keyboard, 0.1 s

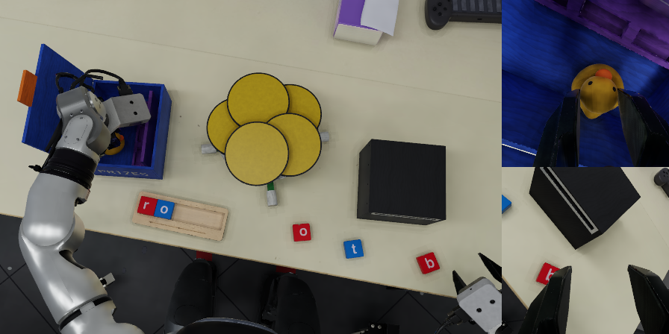R 336 696 11, -16 62 77, 67 -51 55, 43. L -259 789 250, -2 100 6, 37 6 -93, 28. Camera 846, 0 97 24, 100 0 0

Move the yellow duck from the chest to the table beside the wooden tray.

L> d1 r16 x9
